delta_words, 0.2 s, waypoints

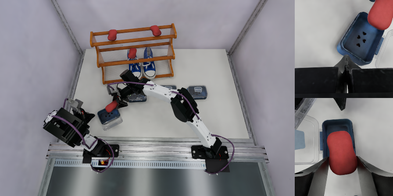R -201 868 420, -82 45 -35, -40 -2 92, 53. L -335 897 363, 57 42 71, 82 -32 -48, 0. Camera 960, -1 88 47, 100 1 0

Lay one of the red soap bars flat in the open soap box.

R left 7 down 6 near 16 tipnear 2 ccw 4 close 24 L right 0 tipaway 0
